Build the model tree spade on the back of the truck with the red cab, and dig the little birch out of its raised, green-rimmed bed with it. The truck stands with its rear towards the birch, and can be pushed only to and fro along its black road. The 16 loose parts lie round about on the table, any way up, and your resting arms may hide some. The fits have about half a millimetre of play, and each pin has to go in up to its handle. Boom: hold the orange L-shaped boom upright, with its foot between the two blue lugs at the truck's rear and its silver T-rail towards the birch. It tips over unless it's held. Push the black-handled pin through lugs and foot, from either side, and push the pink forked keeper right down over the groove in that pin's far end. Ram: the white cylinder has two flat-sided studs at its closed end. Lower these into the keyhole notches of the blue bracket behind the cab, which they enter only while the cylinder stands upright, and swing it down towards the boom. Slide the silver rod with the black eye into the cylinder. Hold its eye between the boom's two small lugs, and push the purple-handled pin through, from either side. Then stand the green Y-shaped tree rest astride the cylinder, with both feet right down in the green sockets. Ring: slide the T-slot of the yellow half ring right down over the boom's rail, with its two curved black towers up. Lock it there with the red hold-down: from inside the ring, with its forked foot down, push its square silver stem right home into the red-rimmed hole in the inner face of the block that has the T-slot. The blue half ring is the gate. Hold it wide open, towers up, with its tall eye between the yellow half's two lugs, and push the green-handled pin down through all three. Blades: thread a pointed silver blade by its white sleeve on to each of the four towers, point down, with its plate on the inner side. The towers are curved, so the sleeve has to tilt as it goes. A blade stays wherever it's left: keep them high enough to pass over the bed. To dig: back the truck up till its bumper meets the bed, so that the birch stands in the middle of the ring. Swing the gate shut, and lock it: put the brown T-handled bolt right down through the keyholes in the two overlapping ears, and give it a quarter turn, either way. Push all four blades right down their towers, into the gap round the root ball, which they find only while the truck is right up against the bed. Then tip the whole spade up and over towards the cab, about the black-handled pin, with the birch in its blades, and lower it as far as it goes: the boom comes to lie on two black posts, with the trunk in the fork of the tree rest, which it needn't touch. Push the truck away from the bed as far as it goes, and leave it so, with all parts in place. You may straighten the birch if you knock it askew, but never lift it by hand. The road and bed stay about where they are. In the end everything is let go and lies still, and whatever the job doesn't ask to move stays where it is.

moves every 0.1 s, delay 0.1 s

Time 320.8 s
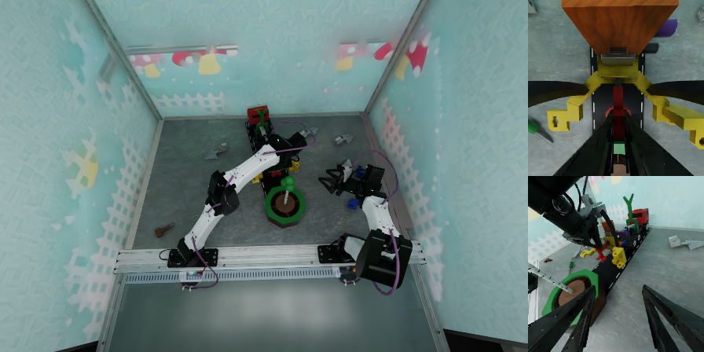C562 R557704360425534556565526571060 L510712376490592538597500524012

L500499497
L500499498
L500499498
L501499498
L501499498
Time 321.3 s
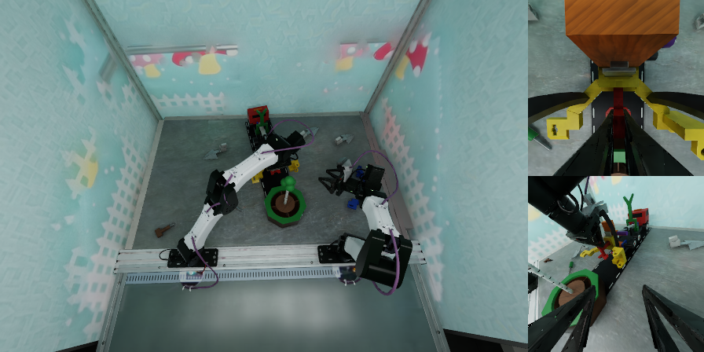C562 R557704360425534556565526571060 L509713379491591539597500524012

L500499500
L500498503500501500490
L499497505502500500490
L498497508503499500490
L498497508503499500490
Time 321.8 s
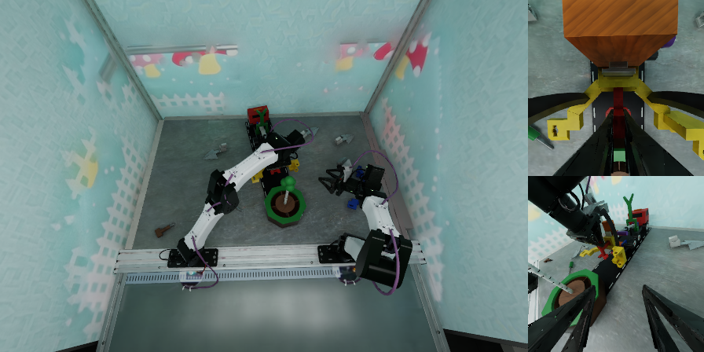C562 R557704360425534556565526571060 L509712379491592538597500523012

L497496511504499500490
L497495513505498500490
L497495513505498500490
L497495513505498500490
L497495513506498500490
L497495513506498500490
L497495513506498500490
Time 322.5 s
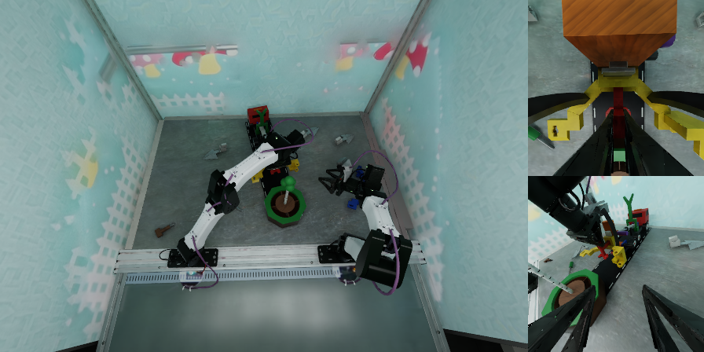C562 R557704360425534556565526571060 L509712379491592538597501523012

L497495513506498500490
L497495513506498500490
L497495513506498500490
R508497501498503498500 L499497507503499500490
R517494502496506496500 L501499502501500499490
R531489502492511491500 L502500500500501499490
R542485502491514487500 L503500498499501499490
R547487495489515484500 L503500498499501499526
R547492487486514483500 L503500498499501499526
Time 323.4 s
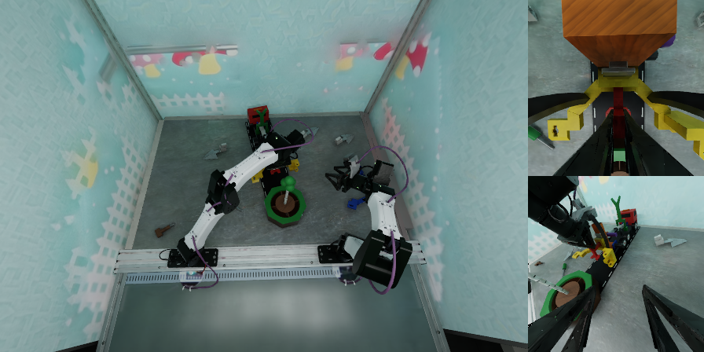C562 R564700361431540560572525565060 L509712379491592538597501522012

R535500484487510487500 L503500498499501499523
R533501479486509487500 L505499495
R534502476485508486500 L508498492
R533500478487507487500 L508498492
R535497476487506486500 L508495488
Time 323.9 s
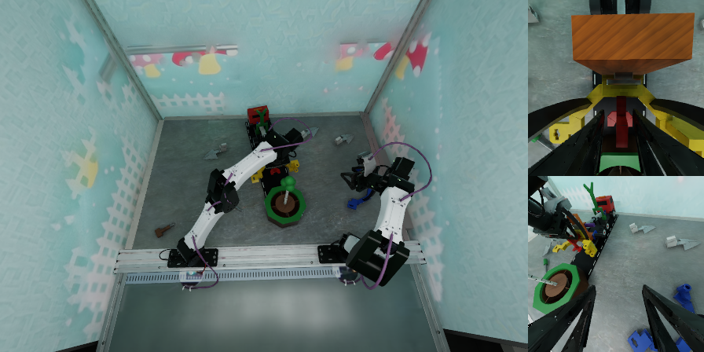C562 R580695358451558565585518549060 L507713381490592538597501524036

R535499472486504486500 L509492484
R533499472486504487500 L509490482
R535499470485502487500 L509486478
R534501468484500487500 L509481474
R532501469485500488500 L510479472
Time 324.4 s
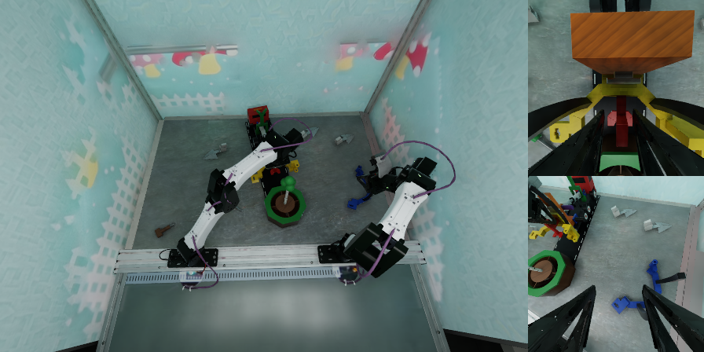C562 R593692352465571561591509541060 L507713381490592538597501524036

R533503470486498489500 L506472473500500497500
R533505470486497490500 L501467475500498496500
R532509476487497492500 L494455478500495491500
R528513480488496493500 L491442481501493486500
R515514486491496495500 L490431482501491481500
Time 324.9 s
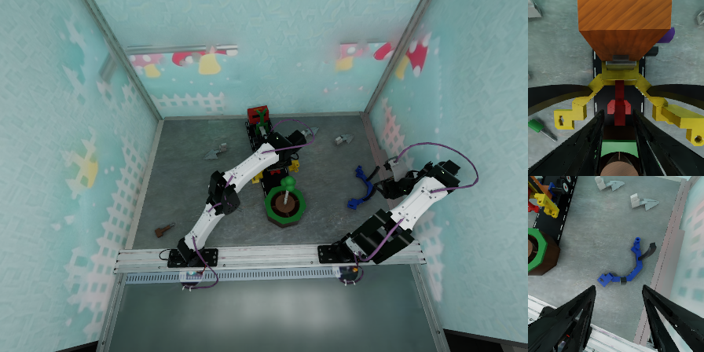C562 R609693343477583550592503538060 L509709376491592537597500525036

R508511491494497497500 L490428481500491477500
R504507494496498498500 L490438482498492479500
R503506495497499499500 L489445480495494479500
R502505495 L491447478494495478500
R502505496 L494454477494497479500
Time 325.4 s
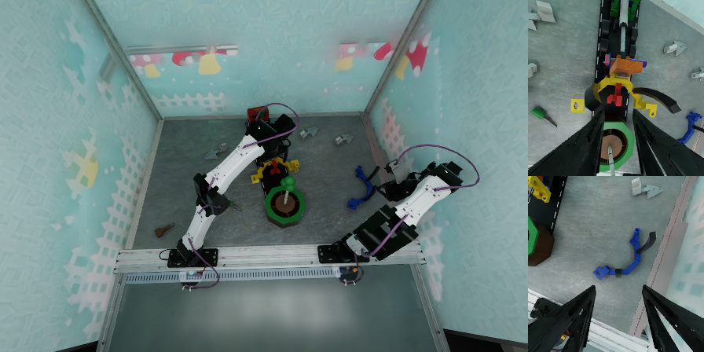C562 R612695342478586546591502541060 L504689377506591540591479535036

R502505496 L493449475494498477500
R502505496 L492444473494500475500
R501505496 L495450473494501477500
R501505496 L493448472493504476506
R501505496 L493448469492508474506
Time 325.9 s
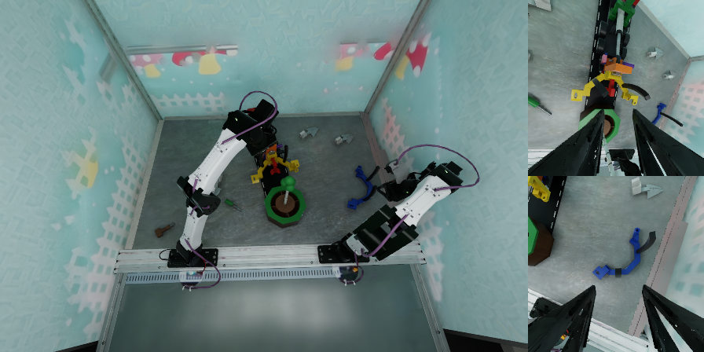C562 R612695342478586546591502541060 L499675375524589539583461540037

R501505496 L497458470493508479500
R501505496 L495463470492512478505
R501504496 L496467469491517478505
R501504496 L491487473488519480511
R500503497 L486506479485518483508
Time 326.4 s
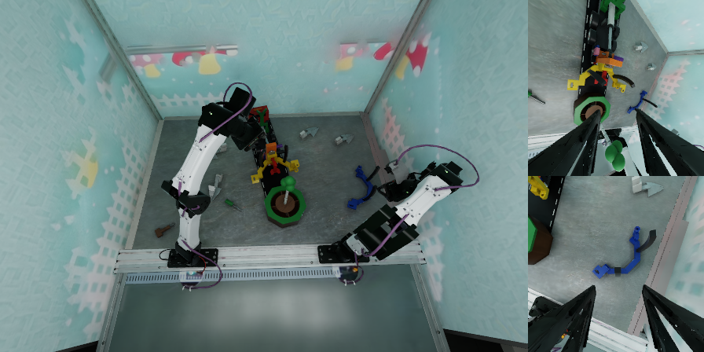C562 R612696341479587545591501541060 L493664373544584532574446540047

R499502497 L491515479486517487505
R499502498 L497517481488513489505
R499502498 L500518482491510491505
R499502498 L496521482490506493500
R499502498 L500510482494505493500
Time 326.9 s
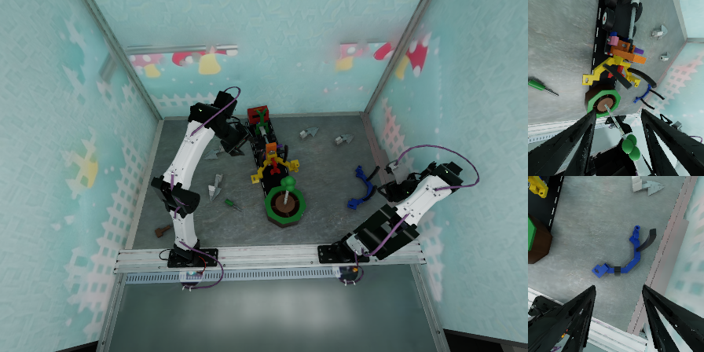C562 R612696341479587545591501541060 L483677372550586511574451546057

R499501498 L496509485495502495500
R499501498 L494512483494500496500
R499501498 L490519479492499498500
R499501498 L494512481493499498500
R499501498 L493513481493497499500
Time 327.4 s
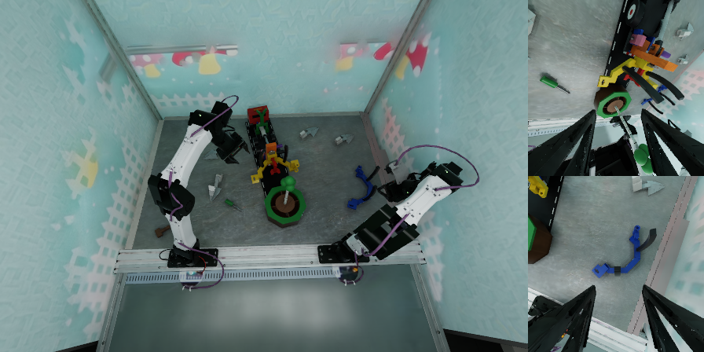C562 R612696341479587545591501541060 L476688370547588503574459554058

R498501498 L492515479493496500500
R498501498 L485524475491494503500
R498501499 L489516479493494502500
L488515480494493503500
L487516478494492504500
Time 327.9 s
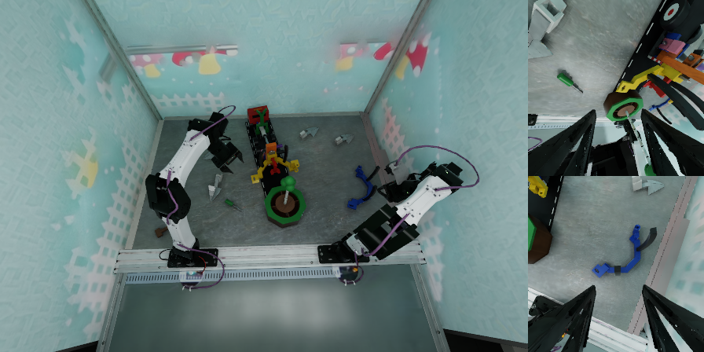C562 R612696341479587544591502541060 L470698366541591497573469562058

L483522473492490506500
L480525470491488507500
L479525470491487508500
L481522471492488507500
L483519473493488507500
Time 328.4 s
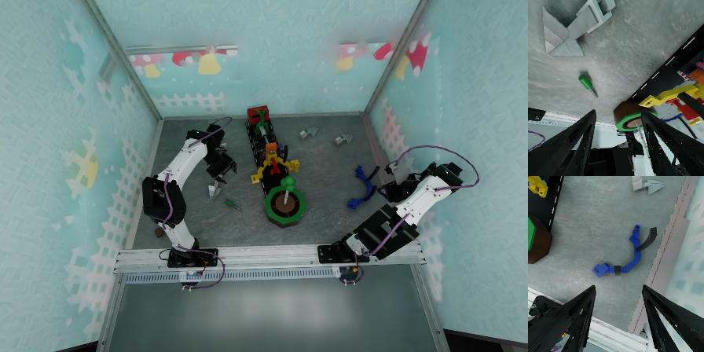C562 R612696341479587544591502541060 L461710359532595492567484572058

L486517474494489506500
L489515475495491506500
L493509479496493504500
L495506481497494503500
L497505482497494502500
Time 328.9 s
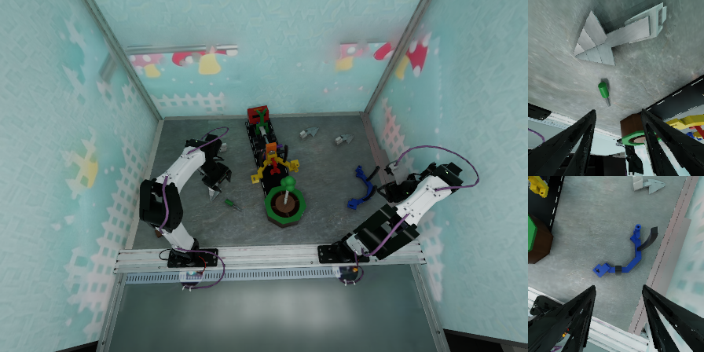C562 R612697341478587544591502541060 L455717354524597490561494579058

L497505481497494501500
L498504481497495501500
L499503482497496501500
L501501484497497500500
L502501484497497500500
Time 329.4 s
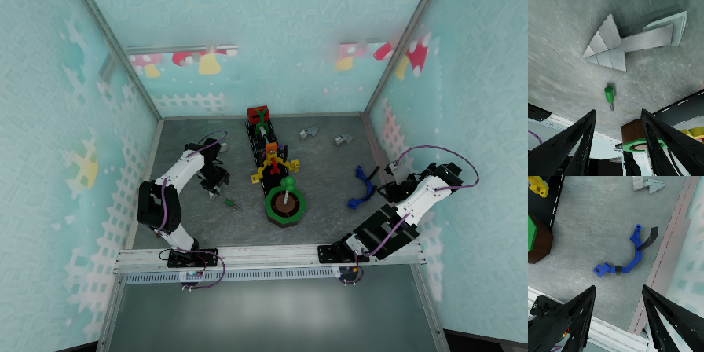C562 R612697341478587544591502541060 L453720351521597490557497582058

L502503484497497499500
L502504482497497499500
L502502483497498499500
L503499485498498499500
L504496487
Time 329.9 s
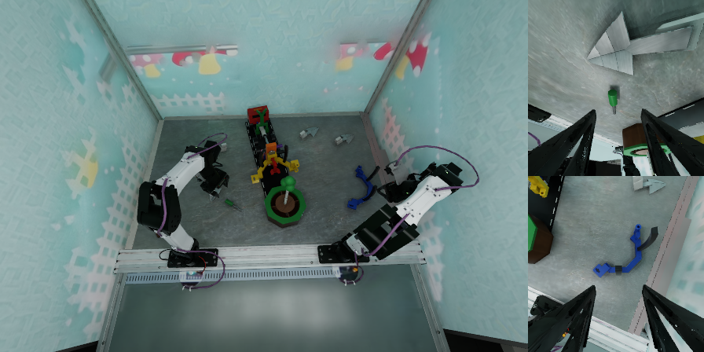C562 R612697341478587544591502541060 L452722350519598489555499584058

L504496487498499498500
L505496486497499498500
L505497486497499498500
L505497486497499498500
L505497486497499498500
L505497486497499498500
L505497486497499498500
L504497487497499498500
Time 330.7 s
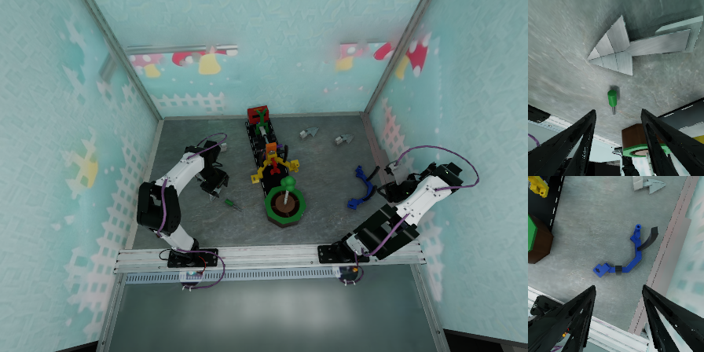C562 R612697341478587544591502541060 L451722350519598490554498584058

L503497489
L503498492
L503500492497500499500
L503500492497501499500
L503500492497501499500
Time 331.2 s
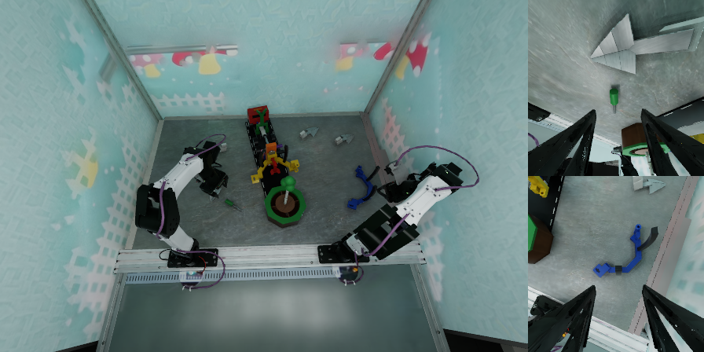C562 R612697341478587544591502541060 L451721349519598491552498585058

L503500493497501499500
L503500493497501499500
L503500493497501499500
L503500493497501499500
L503500493497501499500
L503500493497501499500
L503500494
L503500496
L502500498
hold
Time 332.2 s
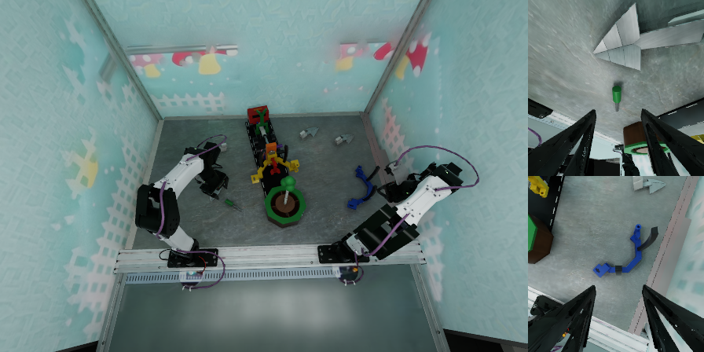C562 R612697341478587544591502541060 L452721347520597488553500585058

hold
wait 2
R499509503500500500492 L502510499
R497518507500500499492 L505520497
R497525510501500499481 L507528497500500499485
R499522514502500497486 L508529501502500499485
